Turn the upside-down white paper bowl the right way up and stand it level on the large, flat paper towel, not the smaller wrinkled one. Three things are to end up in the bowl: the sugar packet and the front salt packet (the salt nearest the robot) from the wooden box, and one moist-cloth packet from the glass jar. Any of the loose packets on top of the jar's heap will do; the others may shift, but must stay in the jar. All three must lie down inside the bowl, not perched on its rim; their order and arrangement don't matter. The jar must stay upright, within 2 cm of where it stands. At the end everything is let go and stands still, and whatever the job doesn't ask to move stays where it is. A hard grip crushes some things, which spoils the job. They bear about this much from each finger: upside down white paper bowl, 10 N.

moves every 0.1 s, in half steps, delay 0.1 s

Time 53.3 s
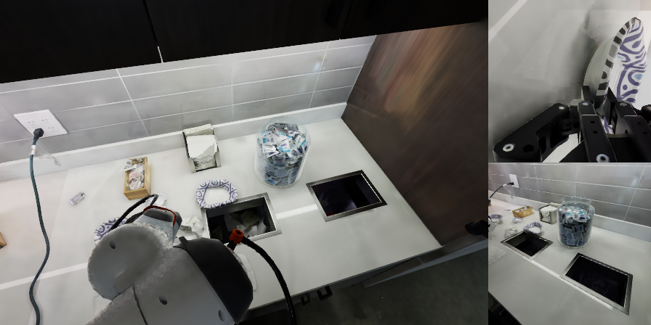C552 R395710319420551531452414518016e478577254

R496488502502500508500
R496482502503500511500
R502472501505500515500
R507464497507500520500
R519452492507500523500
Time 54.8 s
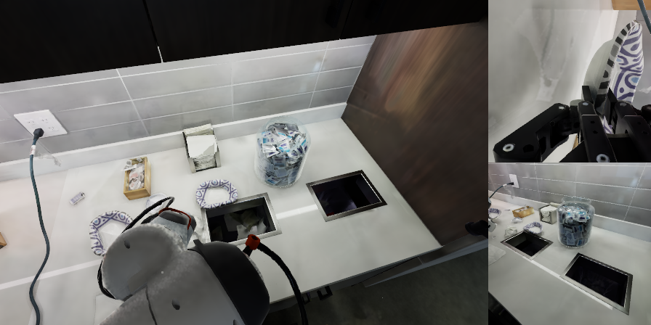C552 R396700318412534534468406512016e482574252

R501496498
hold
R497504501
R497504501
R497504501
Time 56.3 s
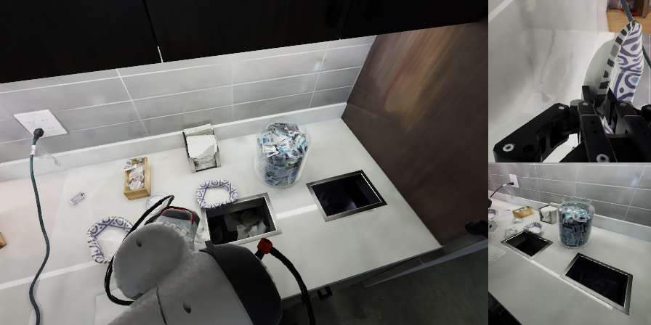C552 R400699313408534520467406508016e486572251

R546464446501468503500
R552460440502466504500
R555460432502462504500
R546466443501470503500
R551472442501468503500
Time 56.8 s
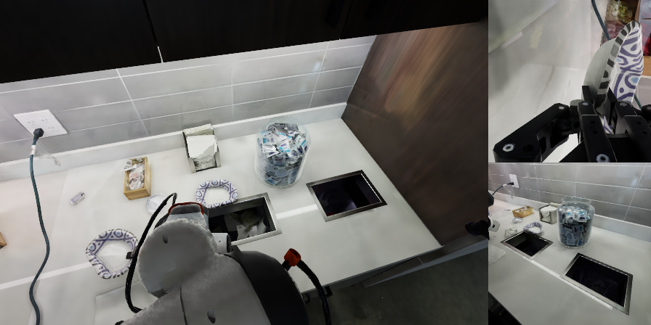C552 R408695302406533496467406500016e491571250

R553476434501464503500
R544480442502468501500
R548488440503468499500
R549494434503464499500
R542492441503468499500
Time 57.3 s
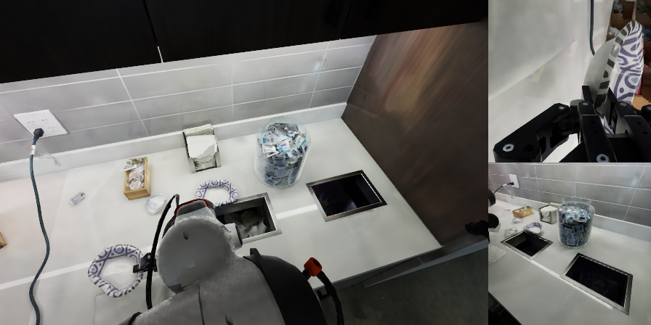C552 R417695291409533475468406492016e494570250

R546498439503466499500
R548504435504464498500
R544504442504468500500
R540516449507470497500
R534522455508474495500
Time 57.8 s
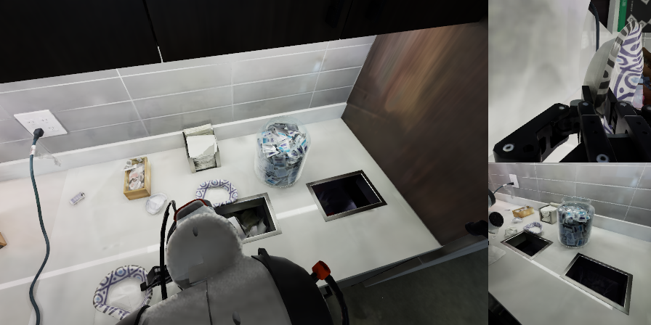C552 R425697280418536456467407485016e495570250

R526524464508478498500
R515530479510486495500
R506534490511492493500
R502536497515496490500
R498534496515496490500
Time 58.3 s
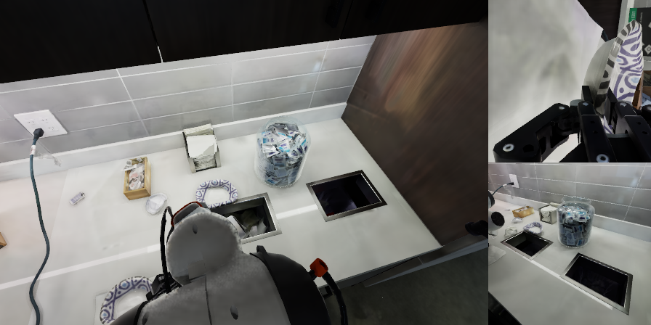C552 R429702275424541450464409481016e495570251

R498526496513496494500
R497522498514498492500
R496524500515498490500
R496524500516498489500
R494522499515500486500
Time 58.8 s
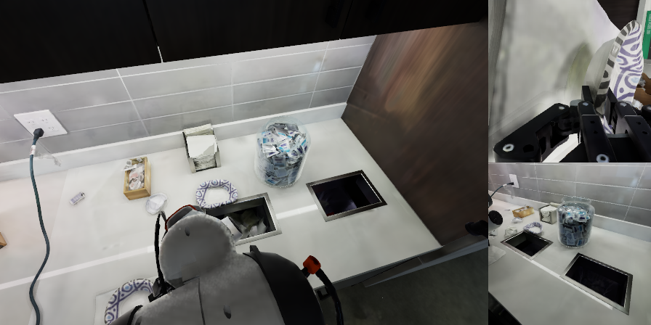C552 R429707275427548451458412476016e493571251

R494514499513500489500
R494506499511502493500
R495496501508502495500
R495494504507504497500
R495492504505504499500
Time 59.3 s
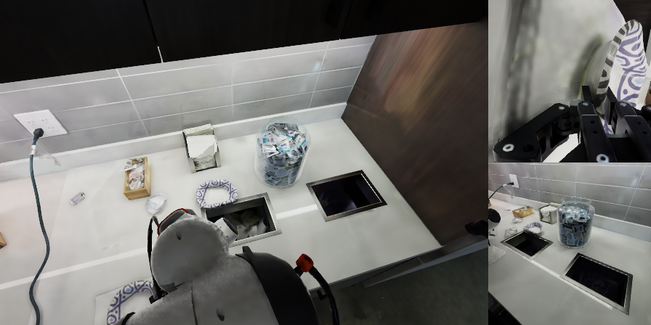C552 R429710275430553452455415472016e492570250

R496492502505504499500
R495492501505504499500
R495494501
R496494500
hold
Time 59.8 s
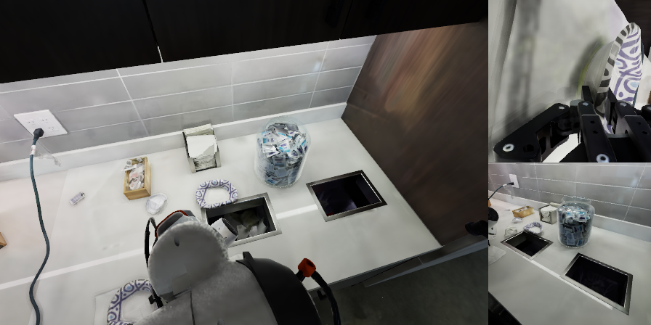C552 R429709275430555454454417470016e493569248

hold
hold
R501502503
hold
hold
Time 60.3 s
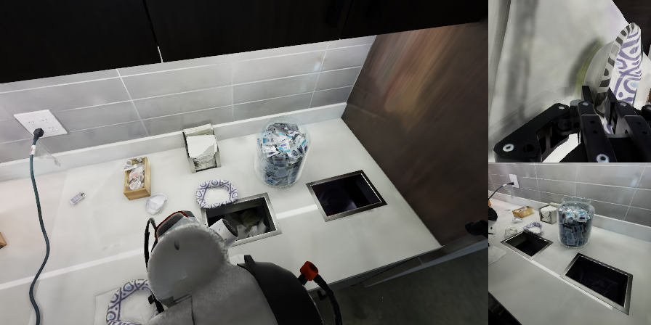C552 R429708275430555455454417470016e493569247

hold
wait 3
R497498501501498498509
R496494500503498495509
R497492501503500495516
R499486502503500495508
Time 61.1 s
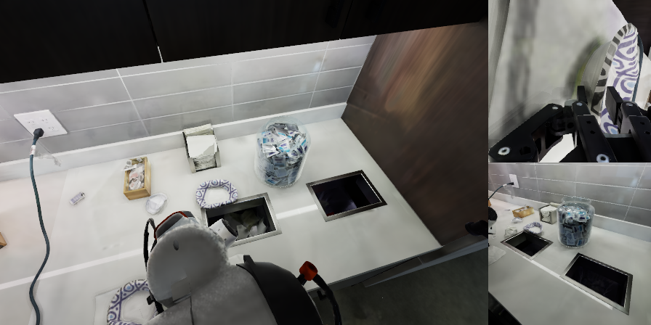C552 R428709274431556455453417470027e493569247

R516482512503500495507
R536482522504500493500
R554480530505498491500
R564478534506498490500
R556440543512498479500
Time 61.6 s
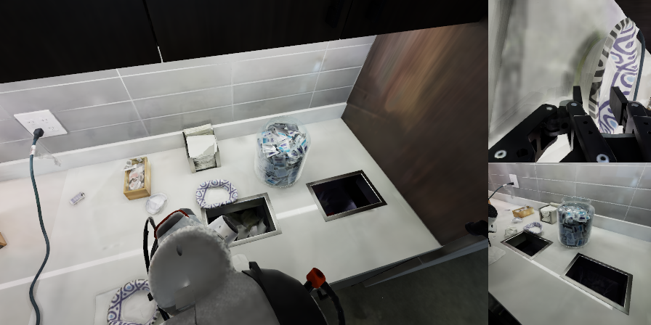C552 R432706278431558457451419468034e496567242

R545402550519498469500
R514388569522500467500
R487386588523504469500
R467416590519506476493
R461450589511504481493
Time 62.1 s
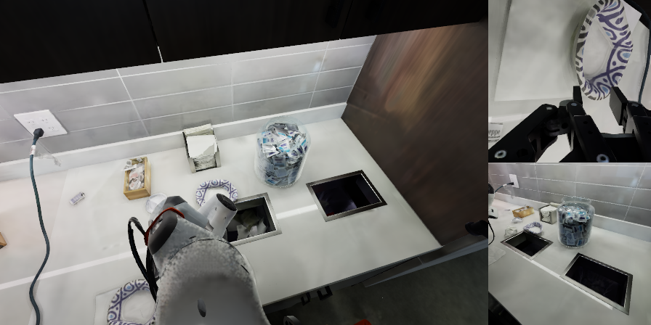C552 R434689291440572465439431462032e502563232

R459480587508504484494
R472500570504502486500
R469506575504502486500
R464506579504502486500
R457500591505502487500
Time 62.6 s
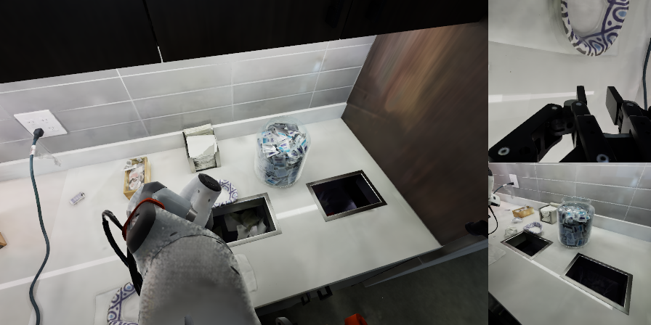C552 R427684303442576471434435462026e500564233

R464502576504500489500
R463502578504500489500
R462502582504502486500
R456498593504502486500
R463502578504502489500
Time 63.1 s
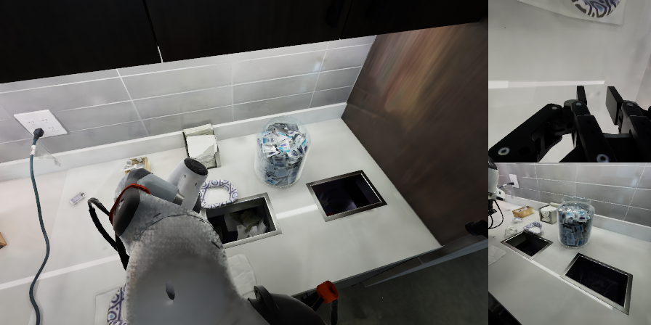C552 R419681316444579475430439463026e496566239

R461502581504502489494
R460502586505502487494
R456500593505504487500
R463502581504502489500
R461502581504502489500
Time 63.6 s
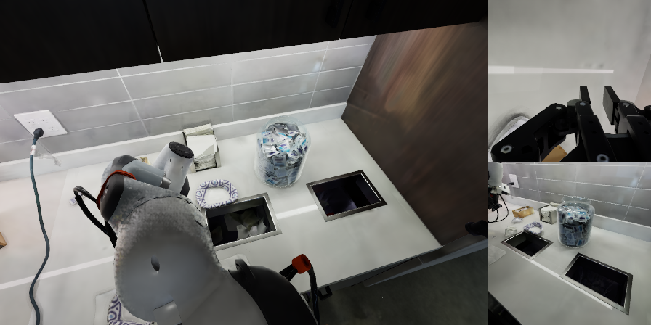C552 R411678329446582480427442463020e491569246

R459502587505504487500
R454498596505504487500
R462502582504502489500
R462506587504504489500
R464512591504504489500
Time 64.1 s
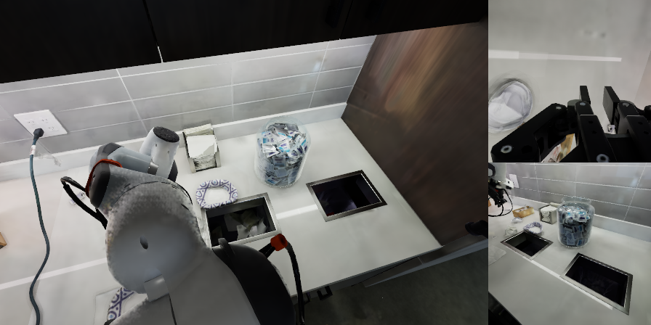C552 R404676341448584484424446464020e487573253

R461512600505504487500
R468514584504502489500
R471522587503504488500
R474528594503506488500
R474532606503506488500
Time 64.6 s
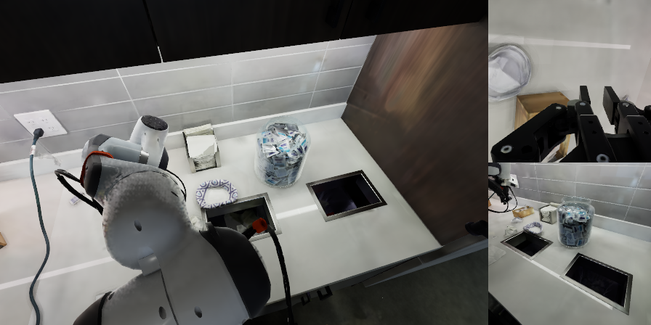C552 R398676354450586489420450466020e481580260

R480530588503504488500
R480534591501504487500
R479536593501506487500
R478534599501506487500
R483532587501504487500
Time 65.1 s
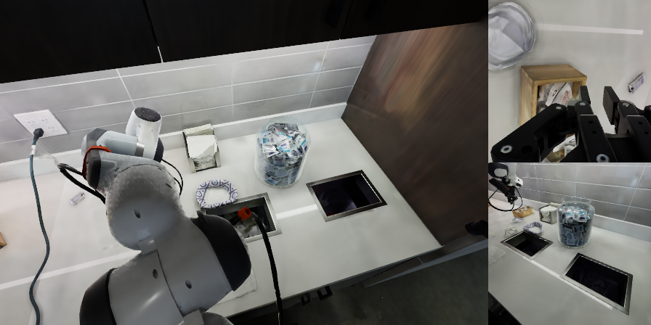C552 R393679368453588494417453470020e476589268

R486532582501504487500
R490532575502504489500
R492528568502502489500
R496526561502502489500
R499524553500502488500
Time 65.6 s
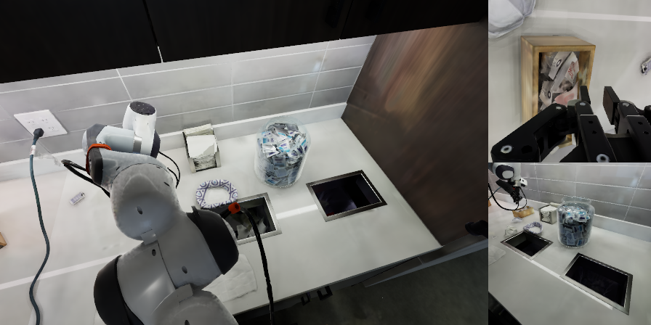C552 R388682378455589497415456472020e472599275

R502522548499502490500
R505522543501502491500
R507520539501500491500
R511520537501500491500
R511520537499500490500
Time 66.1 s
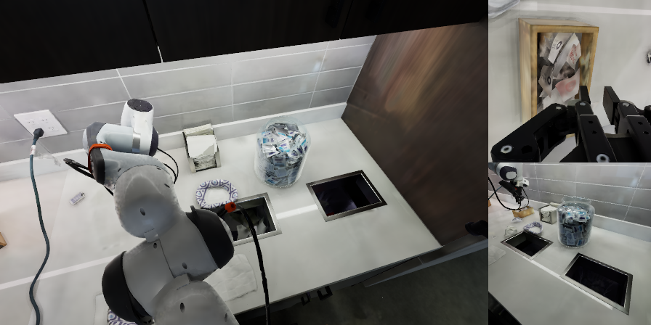C552 R386683383456590498414457472020e470606278

R514520532499502490500
R514518527501500491500
R517518522500500493500
R519516519500500493500
R521514515498500492500
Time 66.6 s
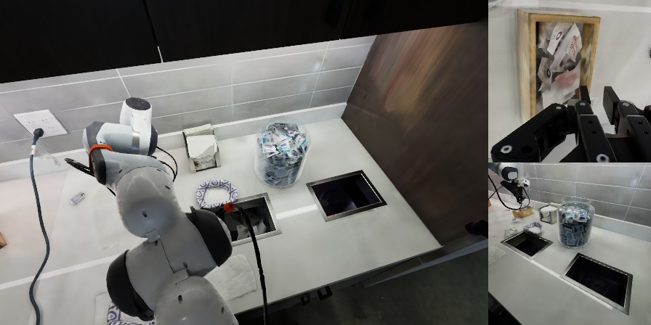C552 R385683385456590498414458473020e469610280

R521514515498500492500
R517512515499500495500
R511506513
R504500509
R498496503
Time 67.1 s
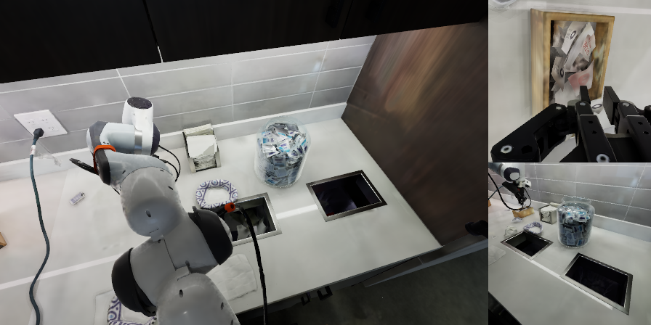C552 R388686387460592497412461473020e469612282

R497494498
R496496495
R496498495
R499500495
hold
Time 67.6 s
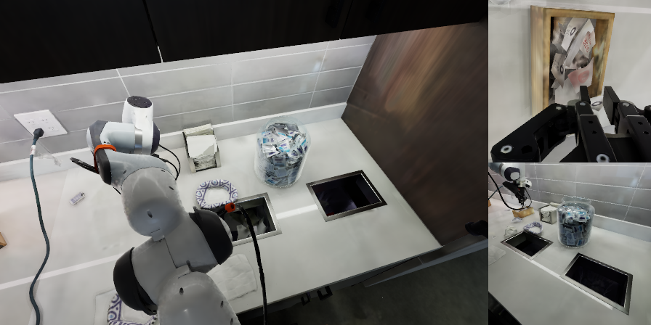C552 R388685387459591497412460473020e469613282

hold
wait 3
R506508490502510489500
R510516480502522478500
R512520472503530467500
R512520465507534462500
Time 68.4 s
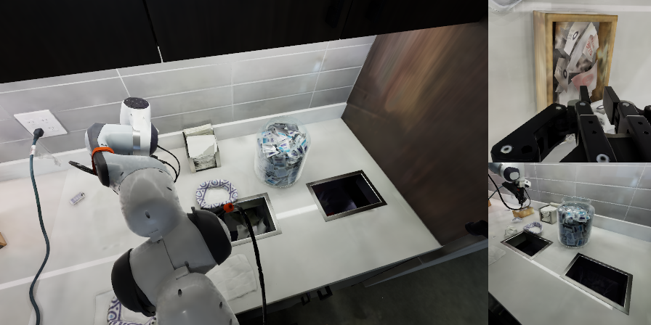C552 R389688386467594499408467480020e467612280

R514518464507536462500
R519516465507536462500
R525514470507534465500
R526514476505530468500
R525510478504526474500
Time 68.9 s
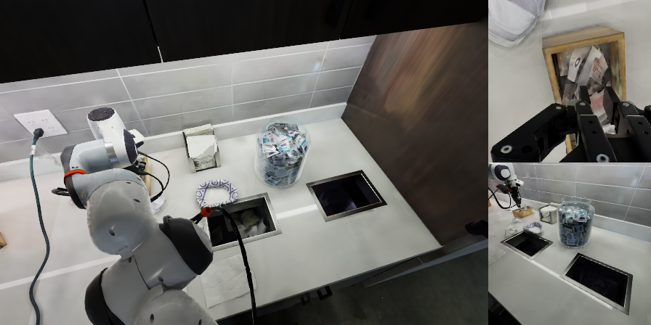C552 R389692380490599508400490499020e460610274

R521506485501518482500
R519506488501516482500
R519508488501516482500
R517510487502518480500
R510512487502518480500
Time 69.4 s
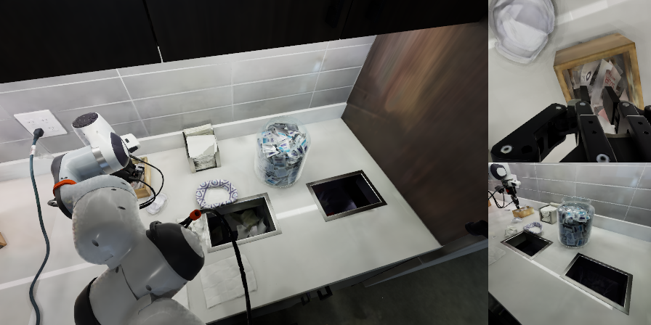C552 R392693377502600508401501511020e457610271

R505510491502512485500
R501506498502506489500
R500502504503502495500
R499500509
R499498509
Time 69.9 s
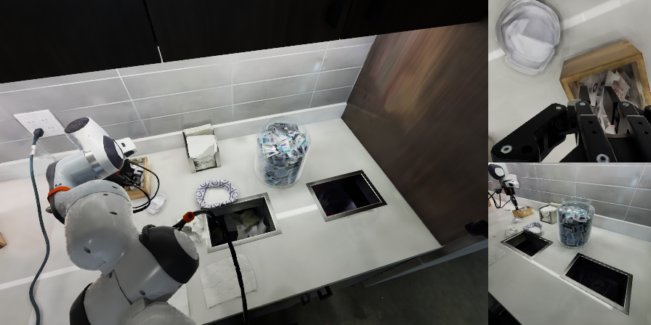C552 R393695375508599508401507516020e455611270

R498498508
R497500505
R496502502
hold
hold
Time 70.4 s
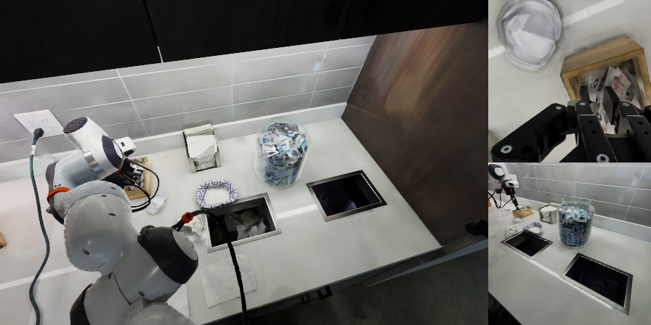C552 R393695376509599510402508516020e455612270

hold
hold
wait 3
R499504497499502502500
R499510497499504502500
R499516497
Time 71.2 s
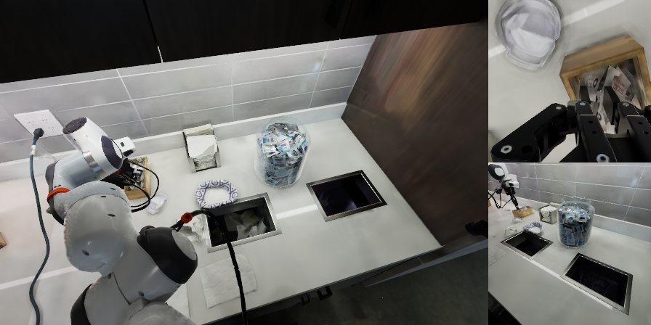C552 R393695376510599510402508516020e454613270

R499518497499504502500
R498520499
R498520499
R497516501
R496510502
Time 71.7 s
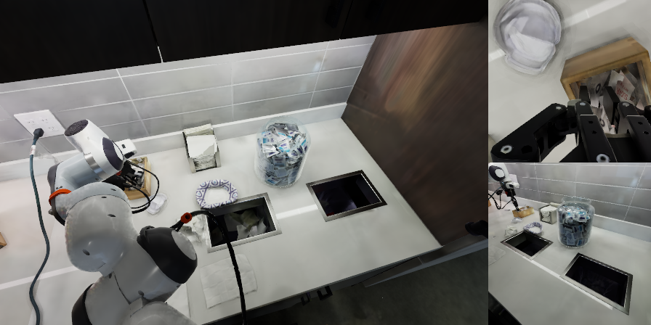C552 R394697375511599509402509518020e454613271

R495506501
R493504503
R493504503
R493504503
R495504504
R498504503
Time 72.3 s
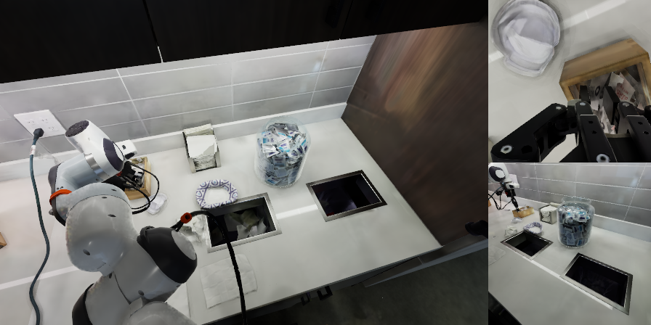C552 R393698375510599509402508518020e454614271

hold
hold
hold
hold
R500500496
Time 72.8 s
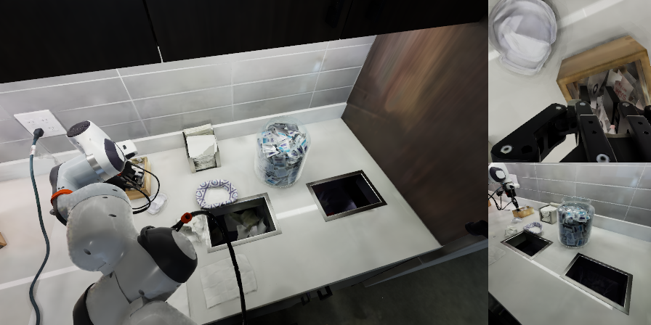C552 R393698376509599510402507518020e454614271

R500498496
R500498496
R500498496
R500498496498500499479
R500498496498500499479
R500498496498500499482
R502498497498500499490
